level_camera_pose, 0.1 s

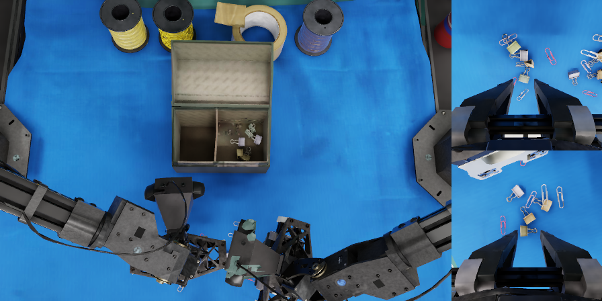R 83 743 -26, -32 94 10, 29 -1 96, 27. L -61 738 -20, 0 100 0, 100 0 6, 27. Camera 781, 2 97 23, 100 -2 0
R521686243468594510529499596027 L485684245500600500600500506027

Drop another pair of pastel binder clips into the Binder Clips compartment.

R521686243468594510529499596028 L485685243500600500600500499028
